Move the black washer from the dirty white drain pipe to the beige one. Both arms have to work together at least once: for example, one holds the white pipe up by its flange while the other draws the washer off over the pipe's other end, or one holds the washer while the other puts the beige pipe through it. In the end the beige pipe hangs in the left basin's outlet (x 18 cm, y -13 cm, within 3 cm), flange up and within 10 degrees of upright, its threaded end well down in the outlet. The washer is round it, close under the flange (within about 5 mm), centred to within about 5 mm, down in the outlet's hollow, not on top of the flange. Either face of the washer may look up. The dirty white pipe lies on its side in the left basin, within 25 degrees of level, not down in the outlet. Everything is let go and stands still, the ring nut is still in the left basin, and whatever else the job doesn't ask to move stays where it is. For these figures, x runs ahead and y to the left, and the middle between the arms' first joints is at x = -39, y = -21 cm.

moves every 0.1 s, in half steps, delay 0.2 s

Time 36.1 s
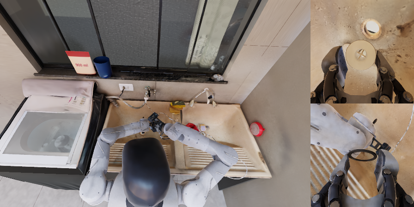C550 R497728389441562552567501574049e606695321 L473793418492593537515537409055e424702349

R487560521493504494490 L466470502499494478490
R484576522490504493504 L449464509499490477490
R490548513493502494500 L469476505501494487490
R493548514493504494490 L471476504501496487490e452500484
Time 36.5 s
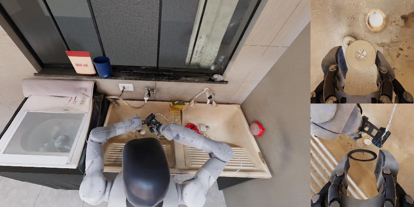C550 R495737392444565551568501573049e602697325 L467789418502593536522534409055e413699347

R487558521495504493490 L466470502499496478490e439500476
R485574522492504492504 L447466508499492477490
R492548512494504496500 L469478503498494486490
R491548515493504494490 L469476505500494485490
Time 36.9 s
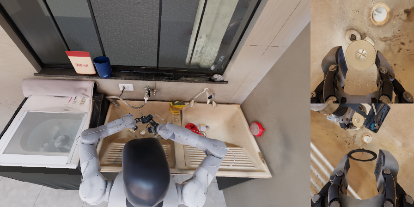C550 R492747395448570550570501572049e596699330 L459783418513593535530530410055e401698343

R487560521495504493490 L465468504499494478490
R485574522492504492504 L447464508499492478490
R492550512493504494500 L469476505501496487490
R490546513495504493490 L469476505500494485490
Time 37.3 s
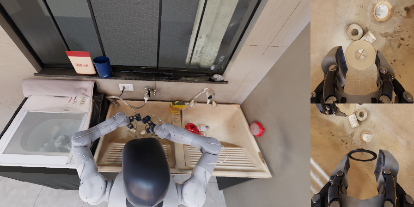C550 R490758399452574548572501570049e591702335 L452778419523591534538524411055e392697338

R486560519495504493490 L464470503499494478490
R485574522492504492504 L445466509499490478490
R493550514493502494500 L465480504498494486490
R493546514494502496490 L486492504
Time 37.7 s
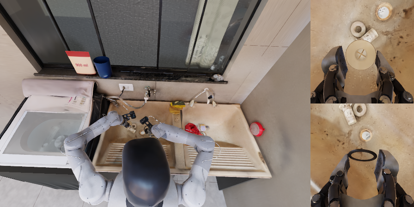C550 R487771403457578546574501567049e583705339 L443772419536587535545517412055e384696333

R489560520493504494490
R485574520492506492504
R492548512495504493500
R492548512495502493490
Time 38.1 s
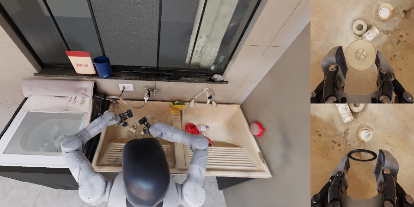C550 R484780406461581543575501566049e577709342 L441771419537586535546516413055e382695331

R489560520493504494490
R488570518492504492504
R495548513495504493500
R494538511496504495490
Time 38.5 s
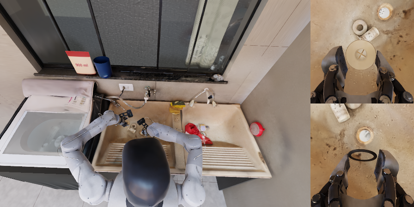C550 R482790409465584541577501564049e568713344 L442771419537586535546516413055e382696331

R494538511496502495490
R494538507496502495504
R497532508
R498526505497502497490
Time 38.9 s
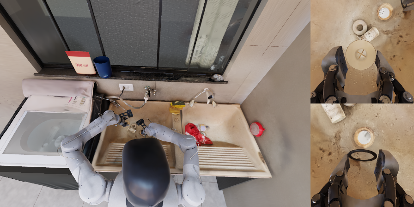C550 R480798412469587539578500563049e561717345 L442771419537586535546516413055e382696331

R500520504
R497516503497500499504
R499516503
R501514502499502498490
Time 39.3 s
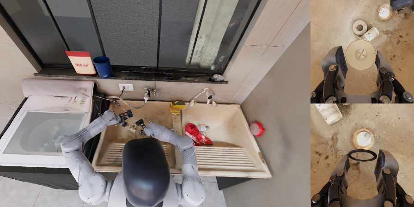C550 R479802413470588538579500562049e557719345 L442771419537586535546516413055e382696331

R501514502
R499514503499500498504
R499512503
R500506500499500498490
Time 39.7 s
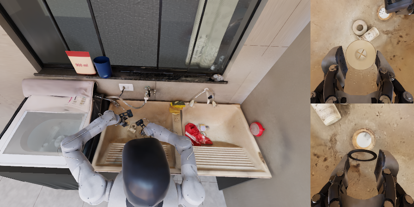C550 R479804414471588537579500561049e555720344 L442771419537586535546516413055e382696331

R502504499
R502502499500500500504
hold
R502502499500500500490
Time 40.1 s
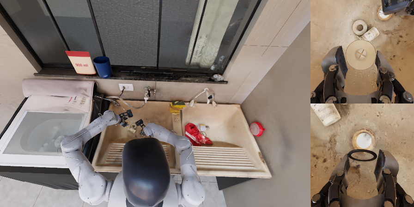C550 R478805414471588537579500561049e554721344 L442771420537586535546516413055e382696331

hold
R502502499500500500504
hold
R500502500500500500490
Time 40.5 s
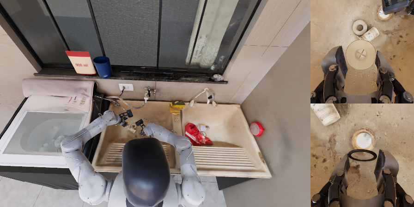C550 R479805414471588537579500561049e554721344 L442771420537586535546516413055e382696331

hold
R500500500500500500504
hold
R500500500500500500490
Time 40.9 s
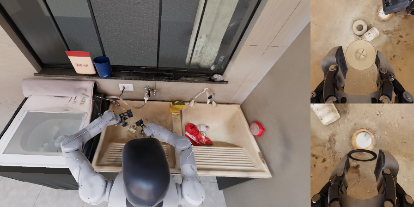C550 R479805414471588537579500561049e554721344 L442771420537586535546516413055e382696331

R496518506
R493538514500500500504
R496546511
R500542509499502498490
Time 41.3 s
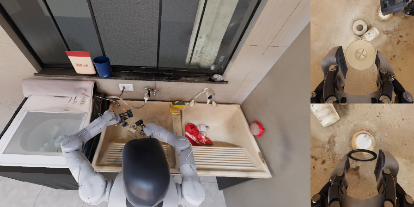C550 R478807415471588537579500562049e552722344 L442771420537586535546516413055e382696331

R500530504
R500522500500500500504
R500512500
R500504500500500500490
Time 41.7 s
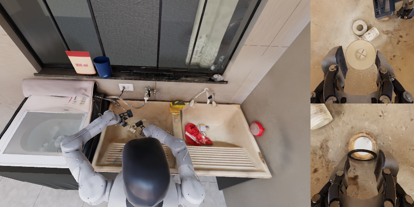C550 R477815416471588537579500561049e547726343 L442771420537586535546516413055e382696331

R500500500500500500514
R500500500500500500512
R500500500500500500508
hold
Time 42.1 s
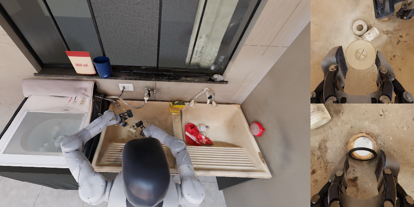C550 R477815416471588537579500561056e546727342 L442771420537586535546516413055e382696331

hold
hold
R507486495
R510470489
R519450483
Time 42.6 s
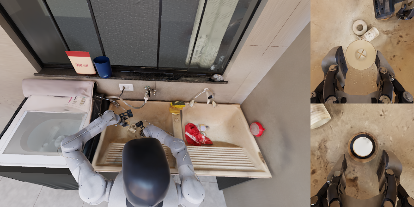C550 R477815416471588537579500561060e547726343 L442771420537586535546516413055e382696331

R523438477
R520446480
R523448479502502504500 L522514501500498496490
R533446475503504503500 L544528500500498491490
